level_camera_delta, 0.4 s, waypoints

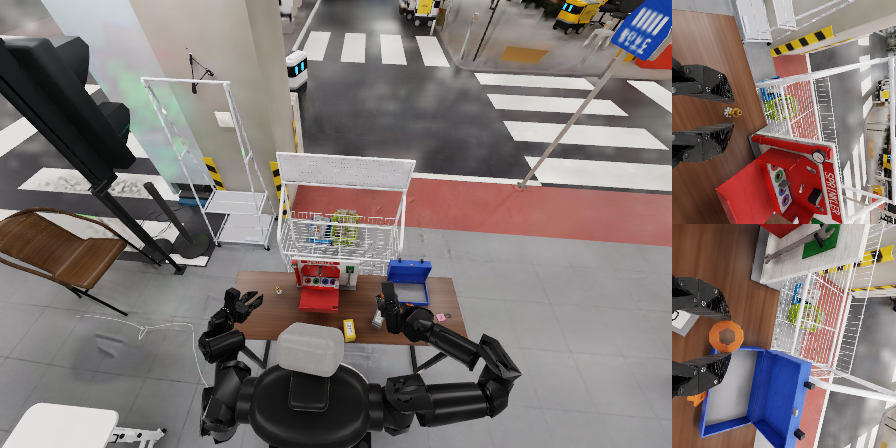R 246 1144 480, 8 72 69, 98 -17 6, 41. L -335 1111 466, 34 57 74, 91 0 -42, 26. Camera 1357, 1 79 62, 100 -1 0

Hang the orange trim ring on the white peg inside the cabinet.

R347502497533484490459 L500500500500500500501
